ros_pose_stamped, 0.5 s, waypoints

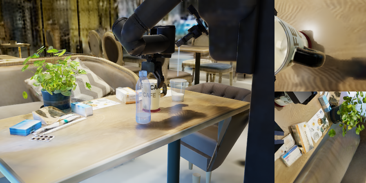R 355 -180 305, 58 57 -59, 70 -71 0, 7. L 328 59 114, 0 0 -100, -100 -4 0, 90. Camera -578 1040 402, 70 -68 -23, -70 -71 0
right_pose: {position: {x: 0.3551, y: -0.1803, z: 0.3049}, orientation: {x: -0.824, y: -0.337, z: -0.421, w: 0.173}}
right_gripper: {position: 0.0068}
left_pose: {position: {x: 0.3278, y: 0.0587, z: 0.1142}, orientation: {x: -0.721, y: 0.693, z: 0.002, w: 0.001}}
left_gripper: {position: 0.0904}

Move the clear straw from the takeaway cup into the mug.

right_pose: {position: {x: 0.3548, y: -0.1805, z: 0.3051}, orientation: {x: -0.824, y: -0.339, z: -0.420, w: 0.172}}
right_gripper: {position: 0.0036}
left_pose: {position: {x: 0.3260, y: 0.0569, z: 0.1087}, orientation: {x: -0.726, y: 0.688, z: 0.001, w: 0.001}}
left_gripper: {position: 0.0487}
